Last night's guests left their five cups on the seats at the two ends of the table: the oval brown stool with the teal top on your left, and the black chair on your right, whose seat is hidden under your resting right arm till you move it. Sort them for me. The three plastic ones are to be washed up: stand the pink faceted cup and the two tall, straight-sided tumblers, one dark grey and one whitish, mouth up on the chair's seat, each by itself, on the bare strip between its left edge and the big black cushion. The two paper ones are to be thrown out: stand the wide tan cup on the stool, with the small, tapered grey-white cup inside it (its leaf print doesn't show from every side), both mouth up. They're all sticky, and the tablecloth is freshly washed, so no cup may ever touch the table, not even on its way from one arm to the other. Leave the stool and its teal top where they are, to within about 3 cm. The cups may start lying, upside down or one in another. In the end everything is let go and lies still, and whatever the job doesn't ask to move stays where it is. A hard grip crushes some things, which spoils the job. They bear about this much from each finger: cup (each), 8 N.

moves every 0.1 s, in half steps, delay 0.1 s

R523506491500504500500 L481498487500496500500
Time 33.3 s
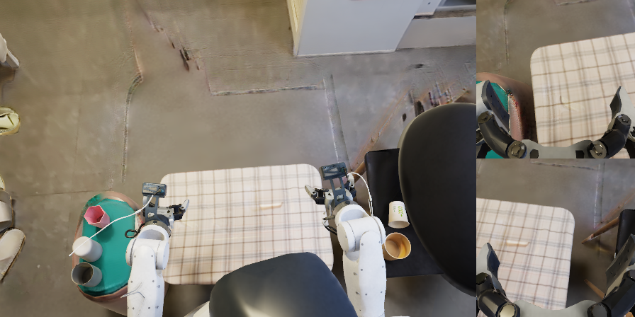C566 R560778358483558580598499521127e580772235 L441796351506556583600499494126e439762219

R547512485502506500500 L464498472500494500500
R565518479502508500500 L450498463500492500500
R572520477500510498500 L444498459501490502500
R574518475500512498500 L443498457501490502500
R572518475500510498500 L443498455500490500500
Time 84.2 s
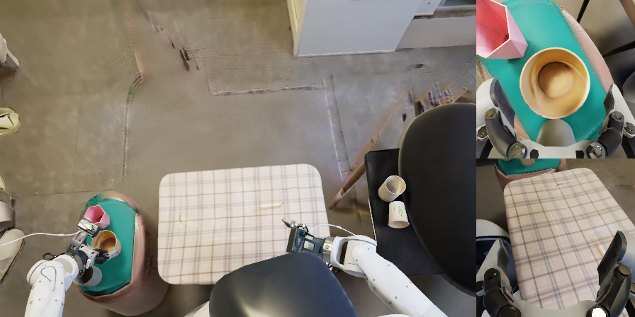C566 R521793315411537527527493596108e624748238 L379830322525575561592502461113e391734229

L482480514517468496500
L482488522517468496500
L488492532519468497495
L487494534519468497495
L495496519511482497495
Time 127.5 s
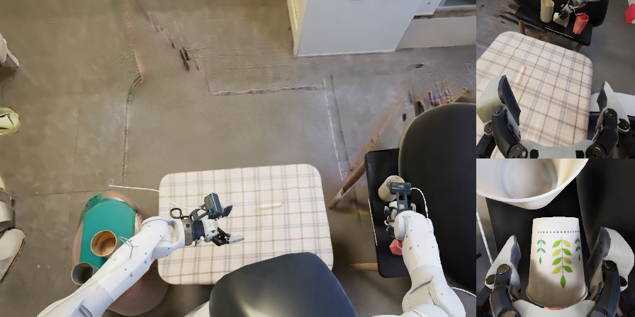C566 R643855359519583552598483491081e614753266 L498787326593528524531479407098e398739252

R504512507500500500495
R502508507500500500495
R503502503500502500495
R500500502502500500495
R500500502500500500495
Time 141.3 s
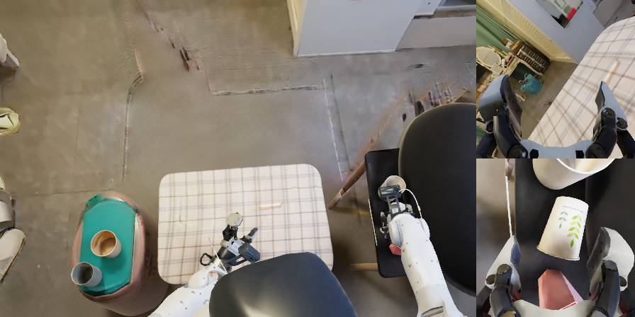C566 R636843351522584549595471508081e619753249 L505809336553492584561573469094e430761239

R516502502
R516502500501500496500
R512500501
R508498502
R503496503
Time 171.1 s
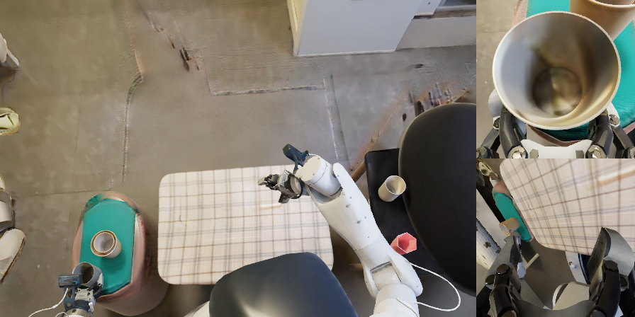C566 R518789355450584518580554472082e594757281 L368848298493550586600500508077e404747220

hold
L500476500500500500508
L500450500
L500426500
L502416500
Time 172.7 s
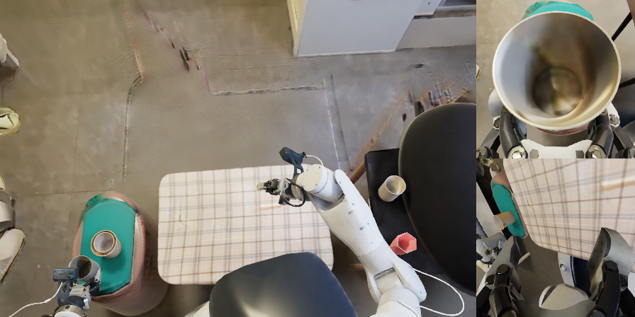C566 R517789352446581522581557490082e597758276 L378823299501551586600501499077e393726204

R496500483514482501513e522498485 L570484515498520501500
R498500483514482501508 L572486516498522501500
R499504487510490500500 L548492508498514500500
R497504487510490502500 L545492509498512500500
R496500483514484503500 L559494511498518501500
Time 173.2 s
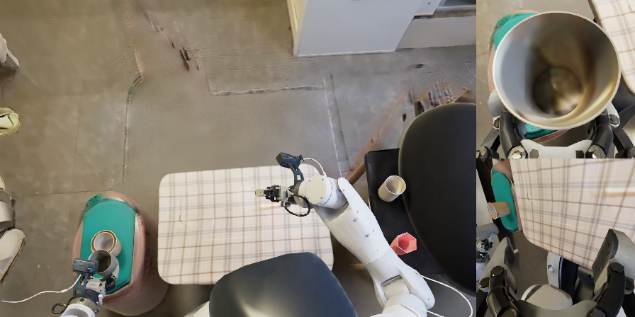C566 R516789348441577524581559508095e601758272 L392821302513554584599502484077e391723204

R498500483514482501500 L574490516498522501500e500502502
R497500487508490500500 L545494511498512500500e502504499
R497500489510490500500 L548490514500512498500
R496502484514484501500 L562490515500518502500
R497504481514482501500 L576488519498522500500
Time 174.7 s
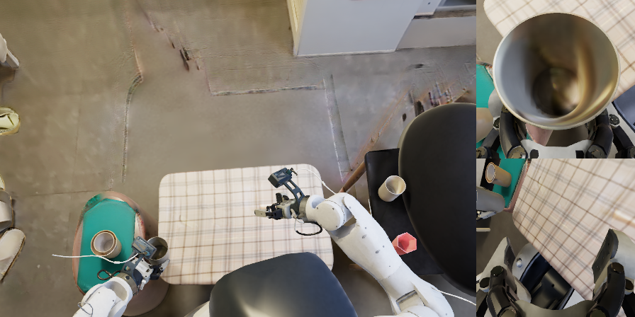C566 R514789338429566525566551555095e610757263 L435816311544559567582503443077e390727212

R496500484514484501500 L563494512498518500500
R497502481514482501500 L578488517499522498500
R499502487508490502500 L550490513498514500500
R497502487508490502500 L550490513500514500500e512524511
R496502483514484501500 L563492512498518500500e517532516
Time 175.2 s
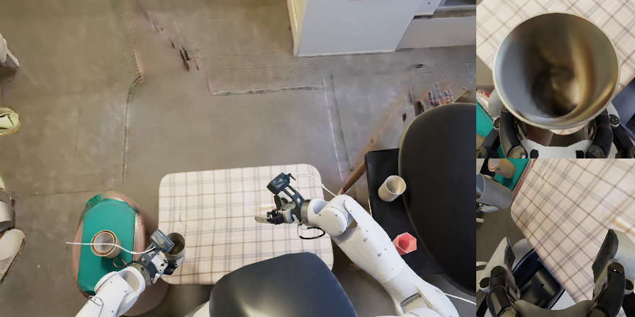C566 R513788335425562523558546568095e612756262 L448816313552562559573503432077e392732216

R497502481516482502500 L576488517498520500500
R497502487508488500500 L548490514500514500500
R497502487508490500500 L550488513500514498500
R496500484514484501500 L563492512498518501500
R497502481516482502500 L576490517498522500500
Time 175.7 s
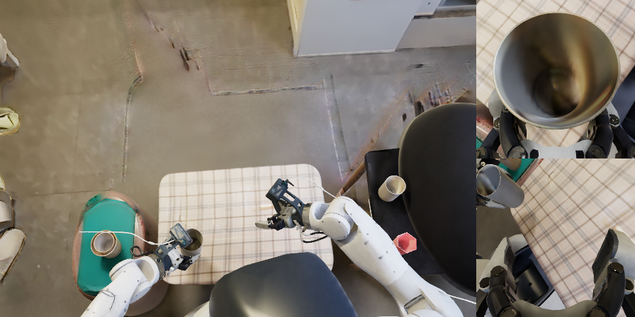C566 R512788332421558520547537580095e614755261 L463814316559563549563501422077e395738222

R499504487508490502500 L549490512500514498500
R499504487508490502500 L545492511500514500500
R496502484514484501500 L559496511497518503500
R497504481514482501500 L576488517498522501500
R499504487508490500500 L549492512498514500500
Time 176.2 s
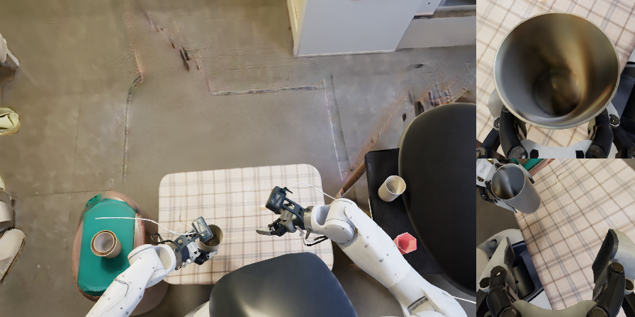C566 R511788328418554516535527589095e616754260 L478812319566565538550500413077e400745230

R500506490508490500500 L546492514500514500500
R498502485512484501500 L559496511498518501500
R498504483512484501500 L571488513498520500500
R499504489508490502500 L547492512498514500500
R498504491506492501500 L534494511500512500500
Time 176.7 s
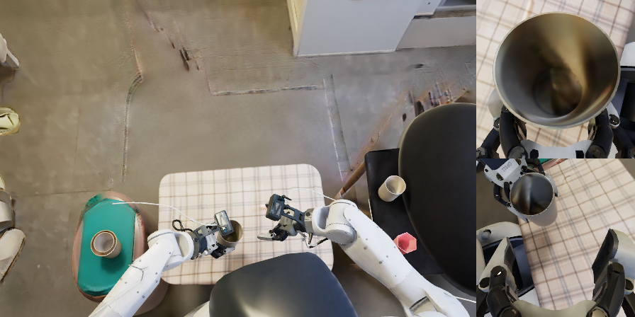C566 R511788325415552512525519595095e617753259 L491810322570565528538499408077e407750239

R500504492508492500500 L533498506500512502500
R500504492506492500500 L535496507498510500500
R498502491504494501500 L528496505498508500500
R500502494504496501500 L521498505500506500500
R500502494504496501500 L518498502500506500500
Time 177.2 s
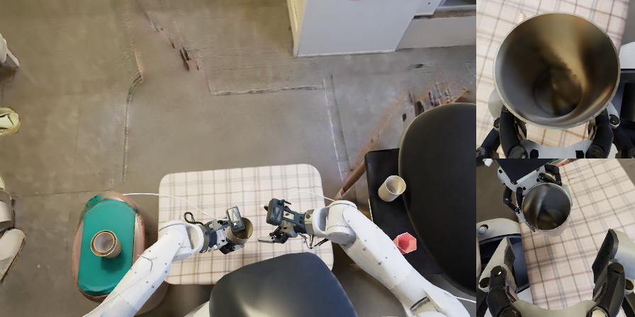C566 R511789323414551510519514597095e617753259 L498810323572566523532498405077e411752245

R500502494502496500500 L516498502500506502500
R499502496502496500500 L514498503500506502500
R501502496504496499500 L516496502e499494522
R501502496 L514498501498506500500e497492522
R499502496 L508500502
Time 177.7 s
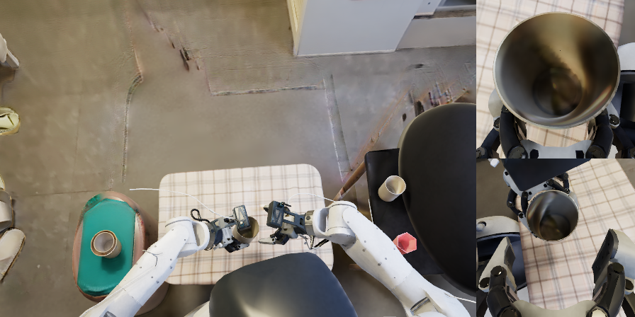C566 R511789323414551509517511598095e617753259 L502809323572567519528498404077e412752249

R499502496
hold
hold
hold
hold
hold
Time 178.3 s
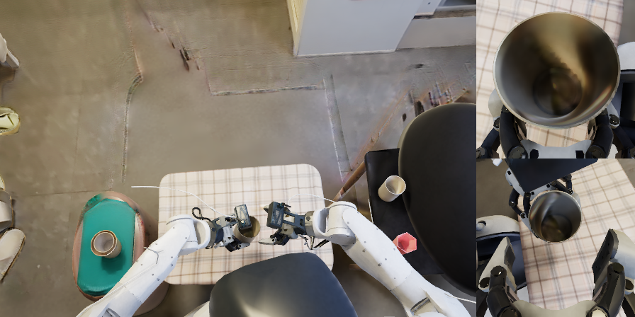C566 R511789322414551509516511598095e616754259 L502809324572567519527497404077e412752250

hold
R481510501502498499500
R467520502
R471514501
R478514505500502498500
R478514507
R477512502
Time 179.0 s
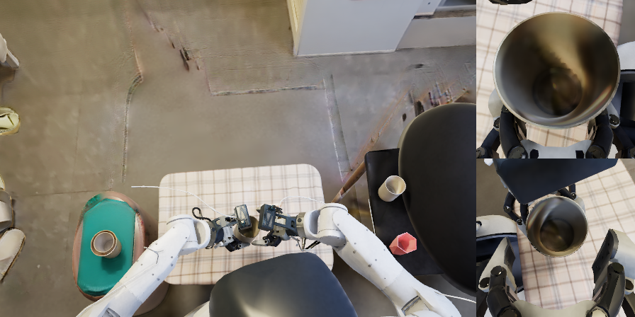C566 R504793322415552509516509598095e612756260 L502809324572567518527497404077e412752250

R481510503500500498500
R486506505
R488504505500500500495
R490508506500502500495
R488508505500502500495
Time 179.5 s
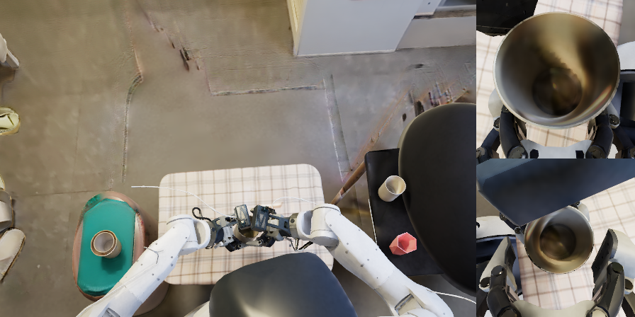C566 R501796322416553509516508598091e609758261 L502809324572567518527497404077e412752250

R486506505500500500495
R489504503500500500495
R493502504500500500495
R497500503500500500495
R499500504500502500495
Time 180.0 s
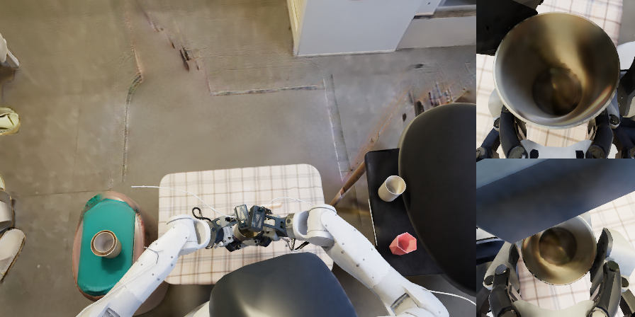C566 R499797323416553509516508598084e607759262 L502809324572567518527497404077e412752250

R499500504500502500495
R500498502500500500495
R498498501500500500495
R498498500500500500495
R498498500500500502495
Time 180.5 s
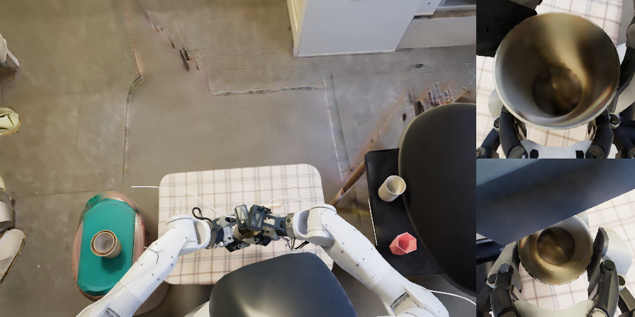C566 R499797323416553509516508598076e607759262 L503810323572567518527497404077e412752250

R498500500500500502495
hold
hold
R500500500500500500508
L500500502502500500520
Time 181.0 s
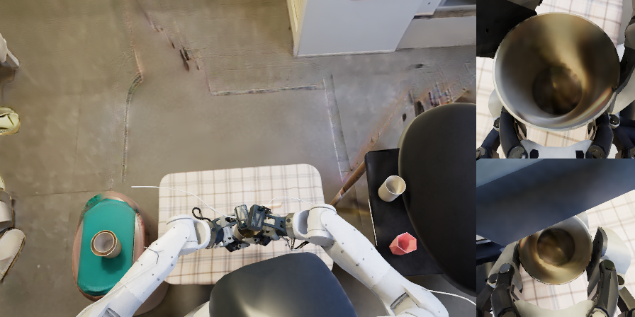C566 R499797323416553509516508598076e607760262 L502810324572567518527497404077e412752250

L500500502502500500520
L500500500500500500513
hold
hold
hold
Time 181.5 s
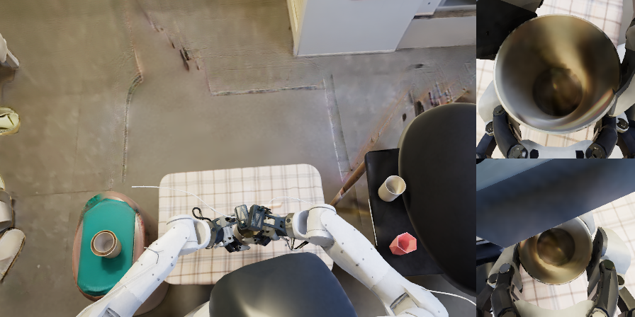C566 R499797323416553509516509598076e609759261 L503809324572567518527498404096e411751250

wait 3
R526502504500506498500 L484486496
R551506509500512498500 L471474493
R569508513500514498500 L461464492
R571508512499514498500 L460460488
R573506512499516498500 L460456488
R546504507500510498500 L475476492
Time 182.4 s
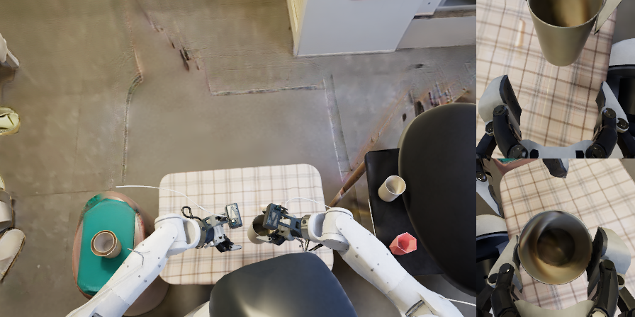C566 R514798326418554519528509596076e617754256 L494800322572566519527498404096e404747248

R546506507500510498500 L477472492e469472499
R559504511500514498500 L474460489e461464499
R577508515499516496500 L467450494
R548504508499510498500e515486479 L480468497
R548506508500510498500e514486479 L491490502
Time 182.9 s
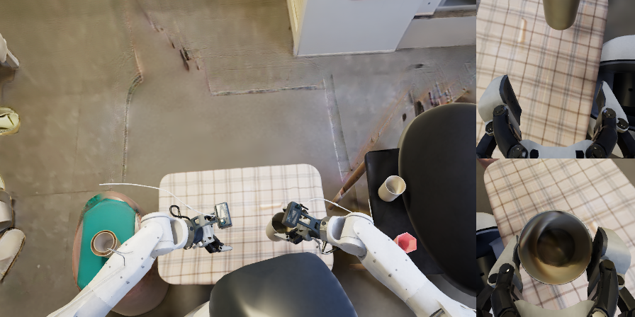C566 R528800328422556527538508592076e624747250 L488791320572566518526498404096e398741246

R557506510500514498500
R575510513499516496500
R548504508499510498500
R548508508499510498500
R563510512500514498500 Le491490504
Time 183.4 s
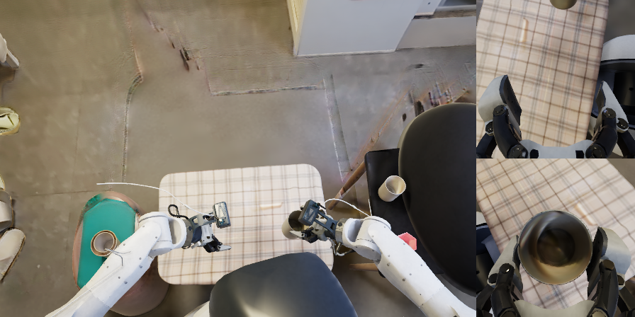C566 R540801330425557534547508588076e629742246 L488791320572567518526498404096e397740246

R579514513499516496500 Le490488506
R549512508499510496500
R549512508499510496500
R561512511499514498500
R579518513499516496500
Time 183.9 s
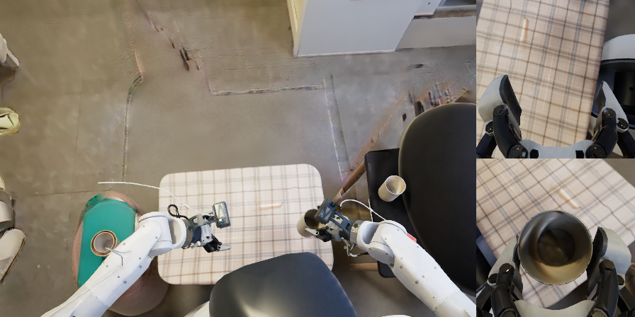C566 R555804333431559542557508582076e633735243 L488791320572567518527498404096e396739247

R549512508500510498500
R549514508499510498500e505492489
R561514511499514498500e505490489
R575518514499516496500
R549514508499510496500
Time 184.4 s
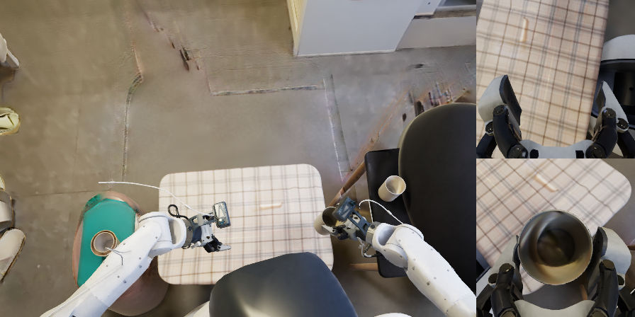C566 R570807336437560549565507575076e635731241 L488791320572567518527498404096e396739247

R551514509500510498500
R563516512500514498500
R577524513499516496500 Le493490504
R548514508499510498500 Le493490504
R548516508499510498500
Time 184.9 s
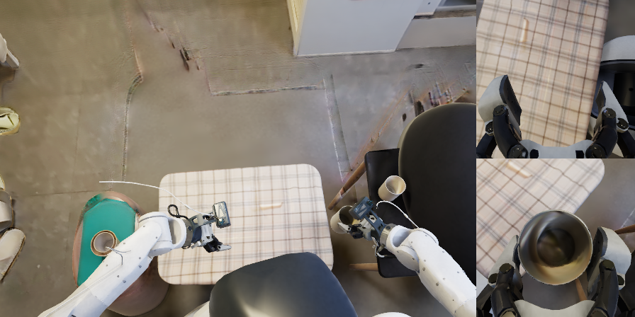C566 R583811338443561555573506568076e636728240 L488791320572567519527498404096e395738248

R561518511500512498500
R575524513499516496500
R548516508499510498500
R545516509500510498500e494516492
R559520513500514498500
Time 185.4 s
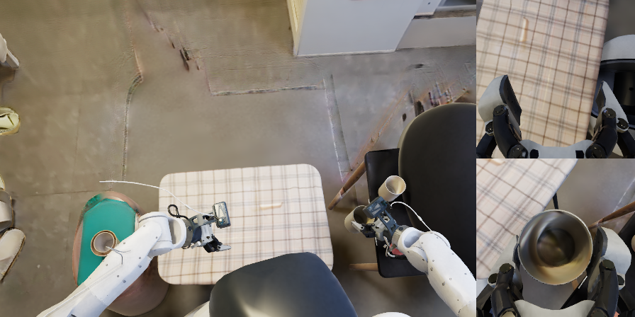C566 R596816340450563560579505561076e636729240 L488791320572567518527498404096e395738248

R570524515500518498500
R547514512500510498500
R545516509500510498500
R559520513500512498500
R569526513499516498500
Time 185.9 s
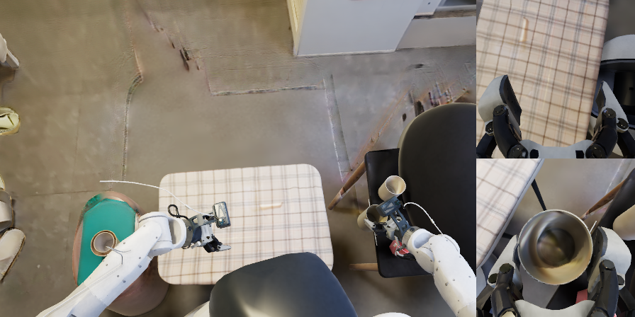C566 R611821343458564564585504552076e634733239 L488791320572567518527498404096e395738248

R545516511500510498500
R543516509500510498500
R559522513500514500500
R565524512500514498500
R545514511500510498500
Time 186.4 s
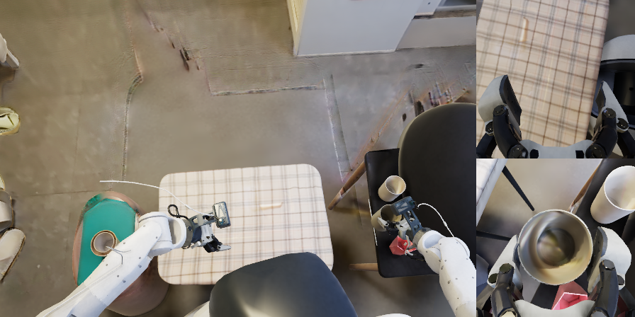C566 R625827346466565568591502542076e631738241 L488791320572567518527498404096e395738248

R537512509500508500500
R535512509500508500500
R533512508500508498500
R525508506500506498500 Le495492503
R521506505 Le495492505
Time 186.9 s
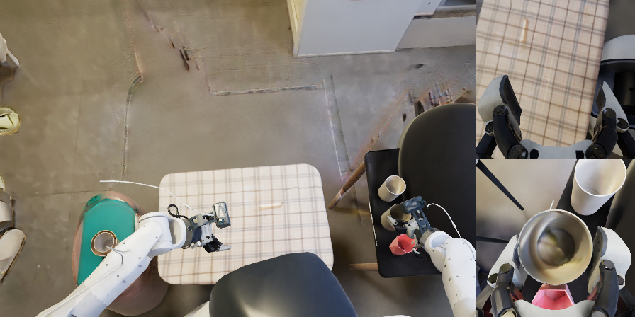C566 R633830347471565570593501537076e629741244 L488791320572566519527498404096e395737248

R517506504500504500500
R515504506
R513506505500504500500
R513504505
R514504503500504500500
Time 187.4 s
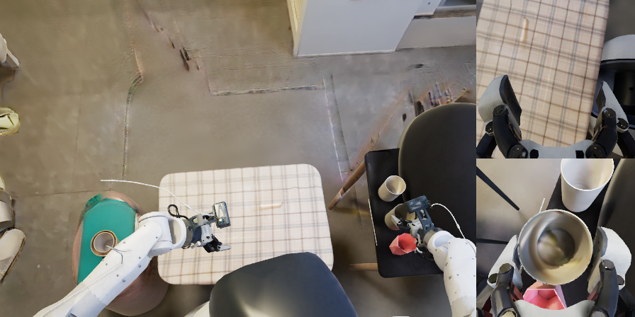C566 R636831348473566571594501534076e628743245 L488791320572567518527498404096e394737248

R510502502
R503502503
hold
hold
hold
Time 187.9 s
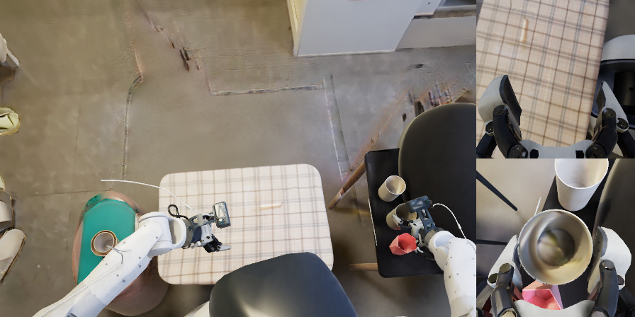C566 R638832348474566571594501533076e628744246 L488791320572567518527498404096e394737249

hold
R500516500
R500528498
R500526498
R502520500
R501518502
R501516502
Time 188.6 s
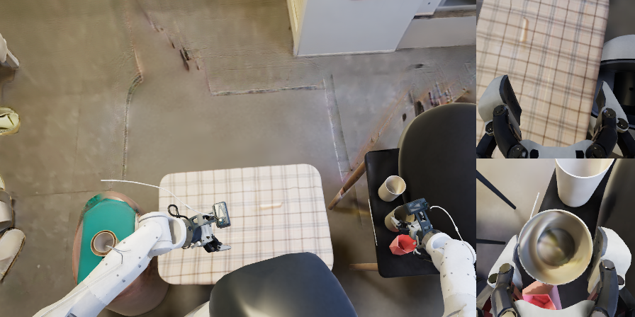C566 R638838348474566571594501533076e625747249 L488791320572567518527498404096e394737249

R501512502
R502508500502500500500
R500510500
R500514500
R500512502
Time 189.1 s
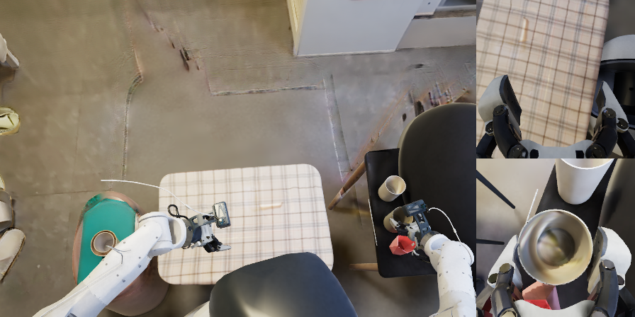C566 R638841348474565571594501534076e623749252 L488791320572567518527498404096e394737249

R501506502
hold
hold
hold
hold
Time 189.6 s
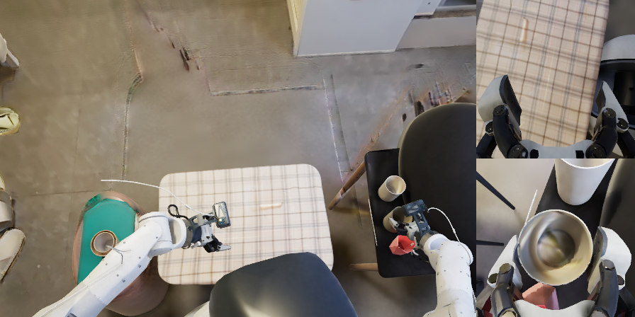C566 R638841348474565572594501533076e622749253 L488791320572567518527498404096e394737249

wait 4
R500502498500500500520
R500500498500500500520
R500496502502500500513
R500496502
R500496502
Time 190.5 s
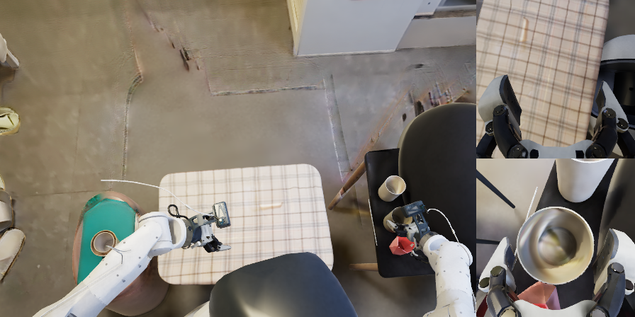C566 R638842348474565571594501534095e622749253 L488791320572567518527498404096e394737249

hold
hold
R507486487
R511472472
R518456453
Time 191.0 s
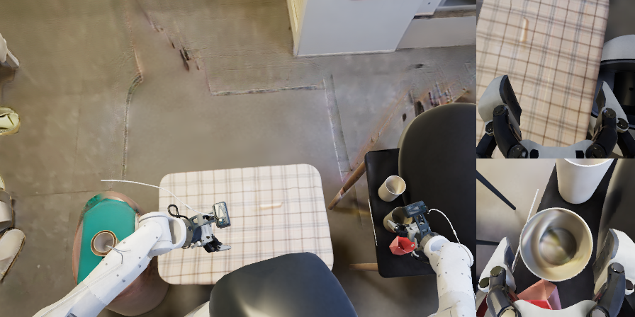C566 R639839346474564572594501533095e625745249 L488791320572567518527498404096e394737249

R516444442
R517434440
R513432441
R503460464
R497496481
